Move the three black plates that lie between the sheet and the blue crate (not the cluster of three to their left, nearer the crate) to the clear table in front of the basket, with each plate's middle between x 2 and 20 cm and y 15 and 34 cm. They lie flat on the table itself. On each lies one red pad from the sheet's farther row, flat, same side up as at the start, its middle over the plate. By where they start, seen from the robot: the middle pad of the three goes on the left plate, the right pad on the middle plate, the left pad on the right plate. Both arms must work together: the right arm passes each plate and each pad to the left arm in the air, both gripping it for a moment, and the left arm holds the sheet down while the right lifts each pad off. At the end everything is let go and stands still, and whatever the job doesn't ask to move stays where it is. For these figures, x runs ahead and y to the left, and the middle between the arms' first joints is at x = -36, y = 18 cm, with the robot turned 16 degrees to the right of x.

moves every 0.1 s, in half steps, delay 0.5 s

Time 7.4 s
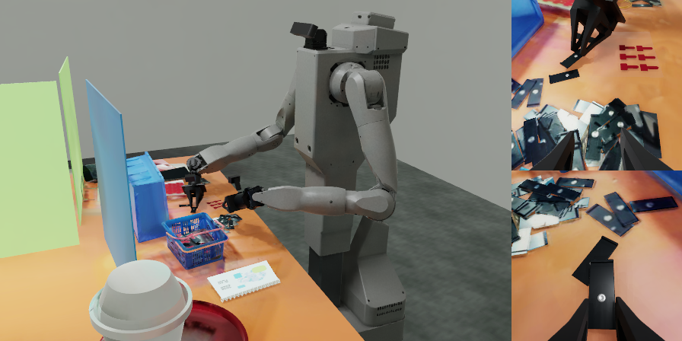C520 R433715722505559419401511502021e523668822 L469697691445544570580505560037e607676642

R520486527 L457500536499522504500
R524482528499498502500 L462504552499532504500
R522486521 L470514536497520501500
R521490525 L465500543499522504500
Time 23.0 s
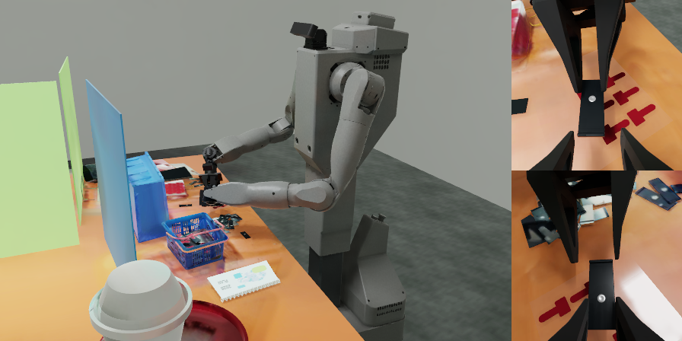C520 R451709738508559419401511499021e537664840 L452710729493549587600506505037e561673656

R497488497 L496498501
R499488497 L496498501
R498490499 L496498501
R498494499 L497496501
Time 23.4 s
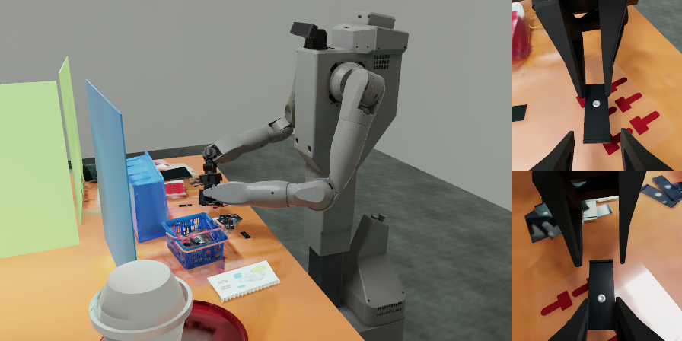C520 R451709739509559419401511497021e537663841 L452710731493549587600506504037e561673657

R499496497
hold
hold
L501500504
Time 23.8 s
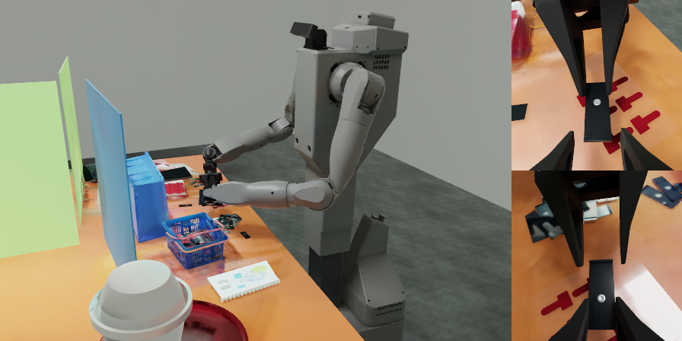C520 R451709739509558419401511496021e537663841 L452710730493549587600506505037e561673657

L500502511
L501502515
L503502516
L503504514500498500500
L502504505501498498479
L504504501501500498479
L502500501500500500490
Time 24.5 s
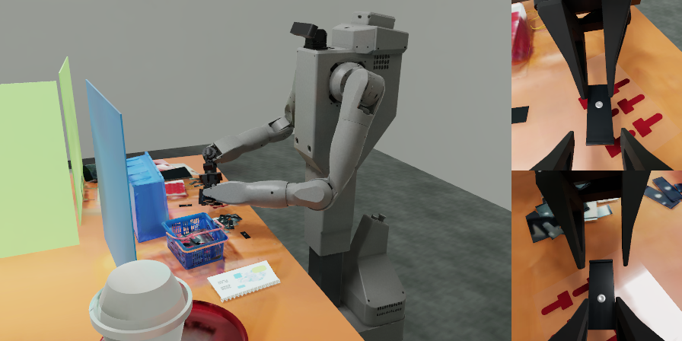C520 R451709739509558419401511496021e537663841 L451710732493549587600507505037e560673658

hold
hold
hold
L498502499500498500506
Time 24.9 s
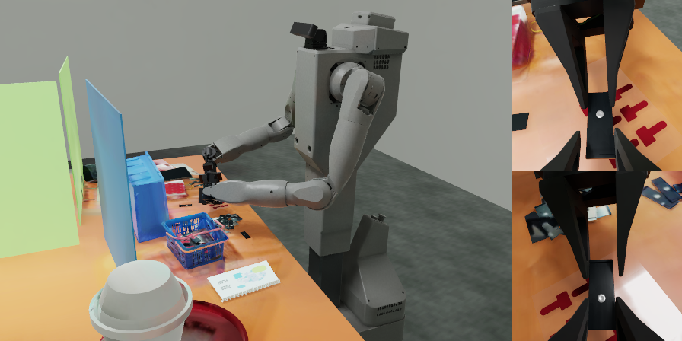C520 R451709739509558419401511497021e537663841 L451710734493549587600507505021e560674658

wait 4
R501500503500500500518
R501500504500500500518
R498500506500512500511 L507498486
R494498511502522501500 L513496471
R493502512501530498500 L520494450498496499500
R494508511501534498500 L526498429497492497500
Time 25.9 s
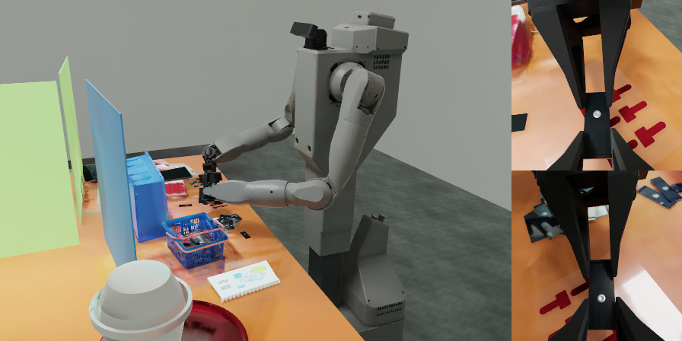C520 R451709739509558419401511496027e537663841 L451710734492549587600507506021e560674658

R501508504501524498500 L525506443499494497500
R500508500499520497500 L527506448499494497500
R485506501500524500500 L530500441499492497500
R476504502500528500500 L537498435498492499500
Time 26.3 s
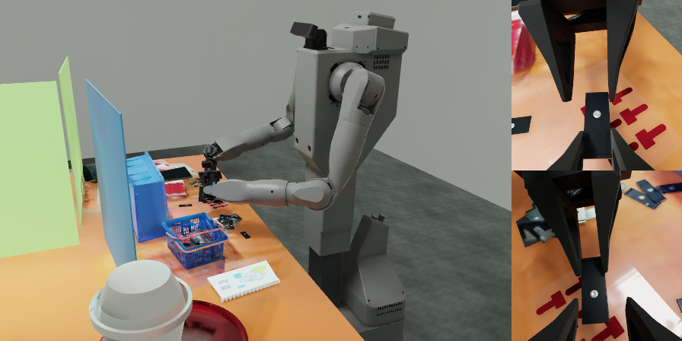C520 R448707742499559419401510509037e540664842 L451707732490549587599509506021e562674656

R492506497500516500500 L526502458
R492508497500516500500 L528508453499496497500
R483506500500522500500 L529504443499492497500
R478506501500528500500 L535500432499490497500
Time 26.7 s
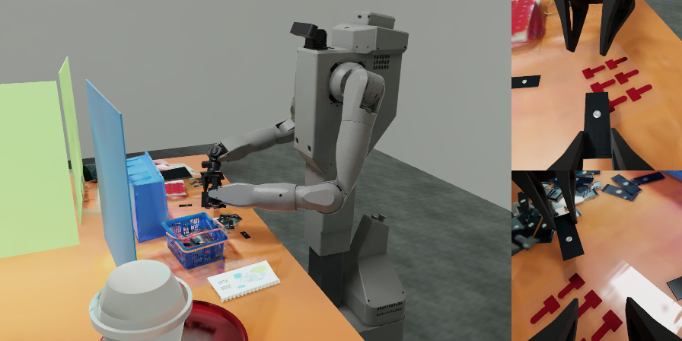C520 R445707743484559420404510526037e547666840 L455707718485550585599507513021e569674649

R482508496500528500500 L541508428497490497500
R486510493499526497500 L541510428497490497500
R485510495499526497500 L540508432499492497500
R490506498500516500500 L527506461
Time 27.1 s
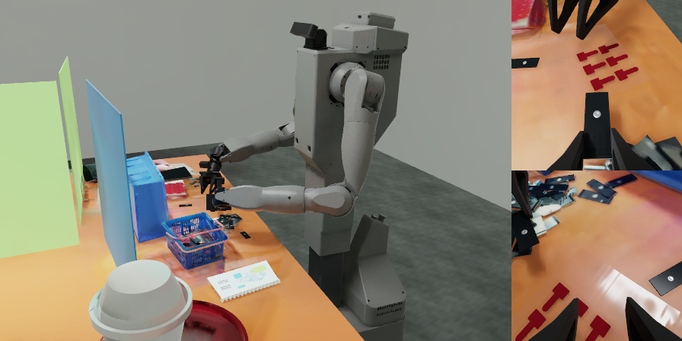C520 R442708742474558423408510539037e552670836 L460707709481551584598508517021e577674643

R490506498500516500500 L526508458498496499500
R483508500502522501500 L530504447498492499500
R478508503502528501500 L540506438499492497500
R492506493500516500500 L531512460
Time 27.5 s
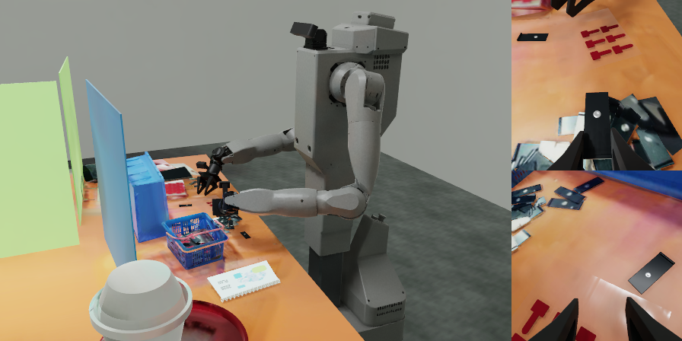C520 R438709741460558429417511555037e557674829 L466707695475553581597507525021e586673637

R495508492501516498500 L529514455498494499500
R483510500503524499500 L531510445500492500500
R476508502502528501500 L540516438499492497500
R483510489498526499500 L542528437497492497500
